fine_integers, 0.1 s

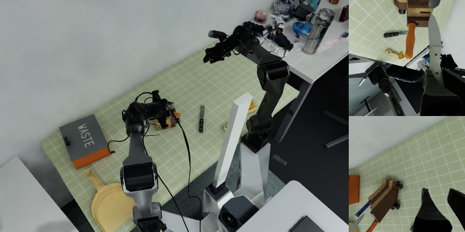R 371 -343 232, 50 29 -82, -23 -86 -45, 33. L 245 -5 262, 13 -80 -58, 76 -30 58, 18. Camera -321 443 1147, 47 -39 -79, -64 -77 0
37078,-34277,23218,-26259,4773,-6491,3288,24537,-511,26193,19740,10076,-3458,1841

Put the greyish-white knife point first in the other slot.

37074,-34286,23216,-26267,4756,-6505,3304,24181,-1099,25676,19768,9802,-3817,452
